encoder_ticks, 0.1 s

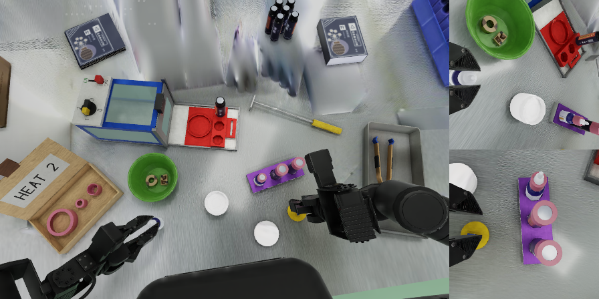R joints 6 -79 20 -146 -129 39 -67, 216 -217 110, 15 11 -98, 21 -97 -7, 29. L joints 124 68 66 -157 43 17 9, 178 193 125, 43 -48 -77, -74 -67 0, 21. Camera 176 -2 830, 27 -1 -96, -5 -100 0
2121,1153,2275,390,579,2491,1286,29,3457,2821,2799,260,2537,2247,2154,21

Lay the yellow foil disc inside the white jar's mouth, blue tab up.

2127,1188,2307,406,584,2469,1235,28,3485,2825,2823,262,2541,2237,2162,0
